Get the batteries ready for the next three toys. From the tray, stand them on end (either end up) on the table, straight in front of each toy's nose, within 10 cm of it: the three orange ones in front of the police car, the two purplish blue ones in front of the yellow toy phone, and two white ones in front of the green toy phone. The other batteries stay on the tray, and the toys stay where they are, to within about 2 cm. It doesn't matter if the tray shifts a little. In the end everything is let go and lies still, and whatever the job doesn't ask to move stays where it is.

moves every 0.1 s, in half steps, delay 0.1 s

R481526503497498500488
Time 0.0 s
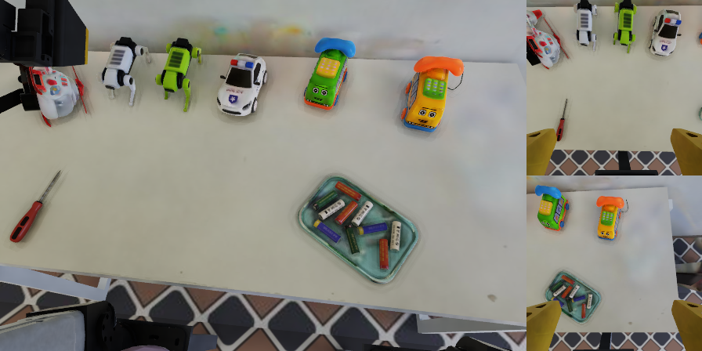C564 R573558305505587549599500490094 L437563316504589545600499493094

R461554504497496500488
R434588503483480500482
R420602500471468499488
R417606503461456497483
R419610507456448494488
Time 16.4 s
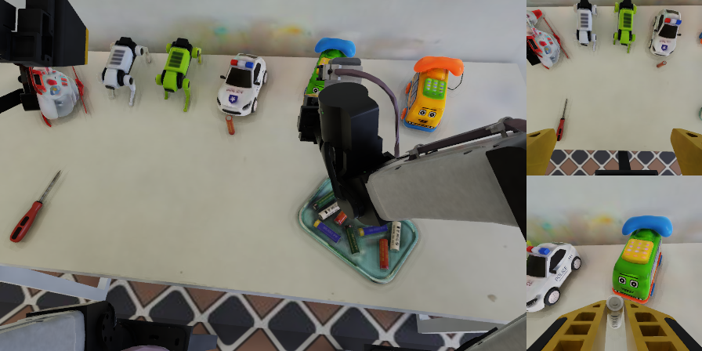C564 R518615345491535593599510506013 L437563316504589545600499493094

R485566497498484482490
R475540490498486489490
R483512496500490493490
R488500499503494495490
R496494502503496495490
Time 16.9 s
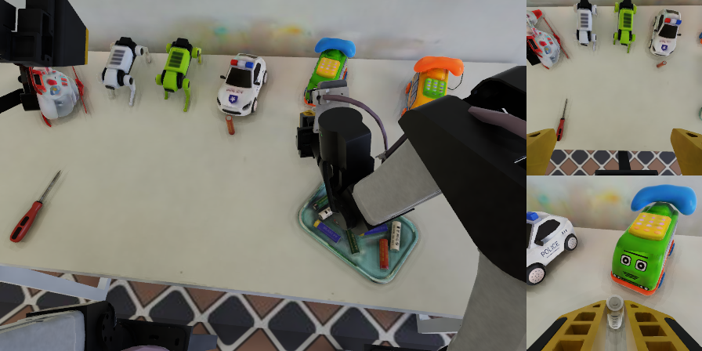C564 R517626345486535593599502514013 L437563316504589545600499493094

R499496502
R499496502
R499496502
R499496502
R499496502
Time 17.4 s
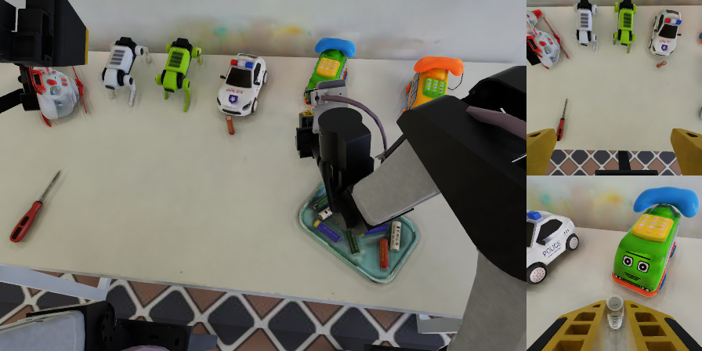C564 R516626345486535593599501515013 L437563316504589545600499493094

R499496502
R499496502
hold
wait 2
R499502502
R499506502
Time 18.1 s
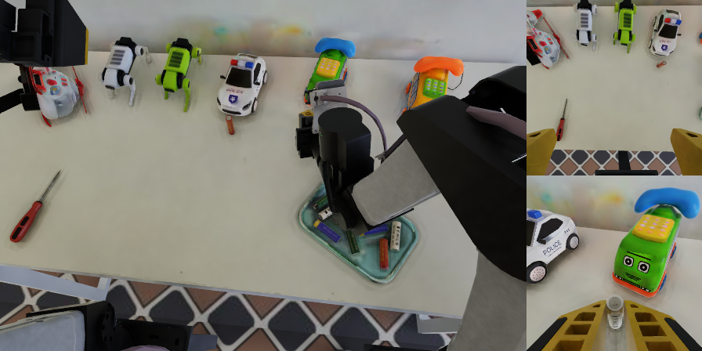C564 R516626345486535593599500515013 L437563316504589545600499493094

R500508500499500502518
R500512500497500500518
R500508500499500502513
R500506500
R506486485499502502500
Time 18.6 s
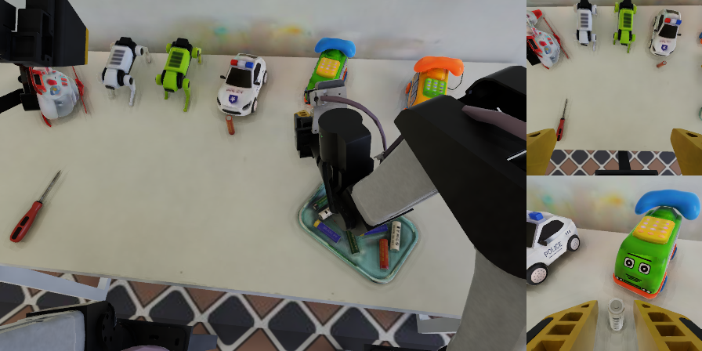C564 R516626346485534593599500516029 L437563316504589545600499493094

R510468468500504503500
R526454445487490498500
R537440433475476497500
R531428441470458494500
R518424457470444491500
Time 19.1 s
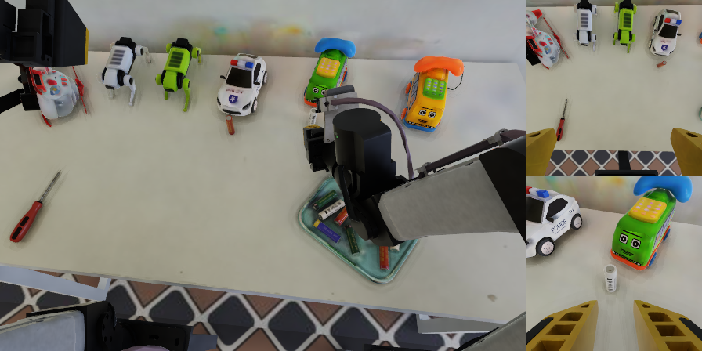C564 R523622333481552583597499523029 L437563316504589545600499493094

R502436455464432485500
R494434457468426483500
R496444453472424478500
R503460451471424472500
R504466449475420466494
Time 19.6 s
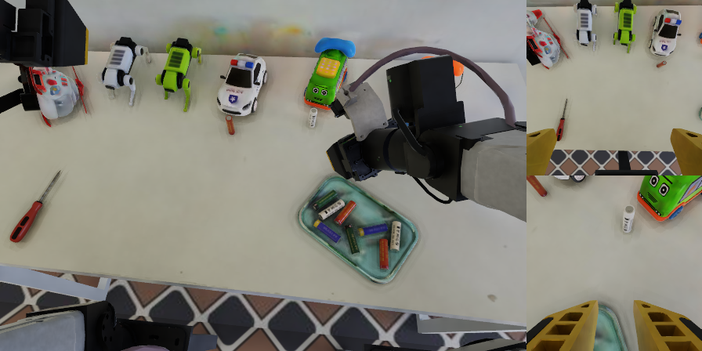C564 R527619318466582545583503556029 L437563316504589545600499493094

R503470453480418459494
R511478456483420454500
R522484462487422449500
R530490465491426443500
R536492466494426439500
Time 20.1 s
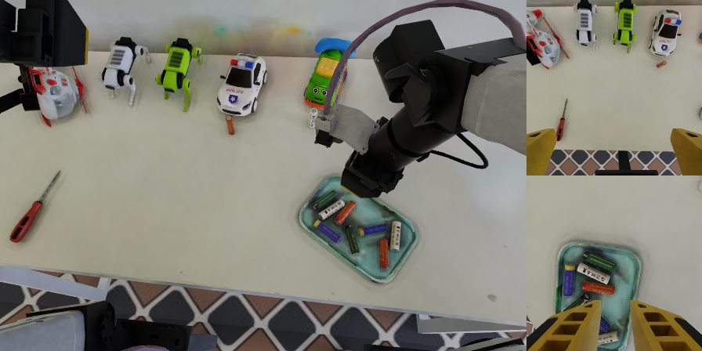C564 R530616304478597508547504588024 L437563316504589545600499493094

R547490467500424430500
R559486471506422421500
R552496471508430425500
R547508464508440430500
R540536464503462451500
